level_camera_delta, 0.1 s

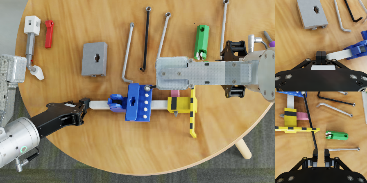R -47 647 244, -41 83 39, 11 -38 92, 12. L -323 700 219, 42 73 54, 90 -28 -33, 0. Camera 715, -28 91 31, 96 29 0

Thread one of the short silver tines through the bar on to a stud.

R492491507495516501507
